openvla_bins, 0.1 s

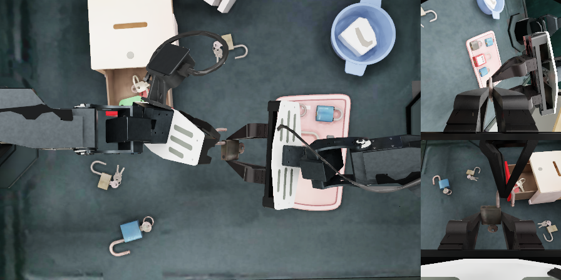R 37 16 684, -71 -6 70, 5 -100 -3, 31. L 4 -6 653, 71 2 70, 66 32 -68, 2. Camera 869, 0 2 -100

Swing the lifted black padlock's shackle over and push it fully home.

128 128 128 128 128 128 0 129 129 127 159 129 159 0
